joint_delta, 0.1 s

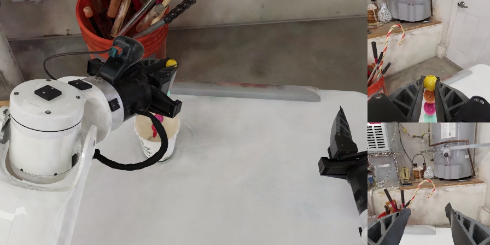R joints -92 -93 101 -106 -3 20 14, 570 -225 170, 99 7 -10, 6 -100 -8, 43. L joints 61 -83 -79 -87 -4 50 -27, 623 55 189, 73 -50 -47, -54 -84 6, 13. Camera 165 15 777, 53 2 -85, 3 -100 0

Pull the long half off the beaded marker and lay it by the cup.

R502496506491517522511499 L487522514484502492475487
